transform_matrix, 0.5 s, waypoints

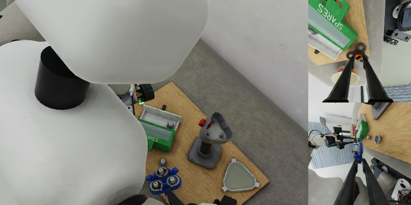R 141 -76 97, 21 92 -33, 0 -34 -94, 7. L 182 167 57, 3 4 -100, -97 26 -2, 17. Camera -46 -261 819, 34 44 -83, 79 -61 0
right matrix: 0.979 -0.002 0.205 0.141 -0.194 -0.335 0.922 -0.076 0.067 -0.942 -0.329 0.097; gripper: 0.007
left matrix: -0.259 -0.965 0.028 0.182 -0.965 0.260 0.043 0.167 -0.048 -0.016 -0.999 0.057; gripper: 0.017

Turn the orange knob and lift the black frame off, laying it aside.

right matrix: 0.979 -0.002 0.206 0.141 -0.194 -0.337 0.921 -0.075 0.068 -0.942 -0.330 0.097; gripper: 0.000
left matrix: -0.260 -0.965 0.022 0.180 -0.965 0.260 0.043 0.167 -0.048 -0.010 -0.999 0.038; gripper: 0.000
